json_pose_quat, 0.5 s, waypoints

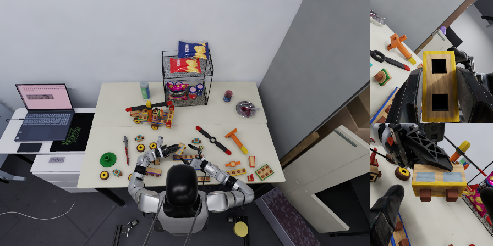R 282 -21 151, 60 80 -6, 66 -45 60, 76. L 319 23 152, 26 -95 19, -69 -4 72, 31. Camera -157 8 1169, 53 -2 -85, -1 -100 2
{"right": {"position": [0.282, -0.021, 0.151], "rotation": [0.095, -0.517, -0.515, -0.677], "gripper": 0.076}, "left": {"position": [0.319, 0.023, 0.152], "rotation": [0.675, 0.619, -0.151, 0.371], "gripper": 0.031}}

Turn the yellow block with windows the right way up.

{"right": {"position": [0.304, 0.008, 0.145], "rotation": [0.091, -0.520, -0.516, -0.675], "gripper": 0.078}, "left": {"rotation": [0.675, 0.619, -0.150, 0.372], "gripper": 0.000}}
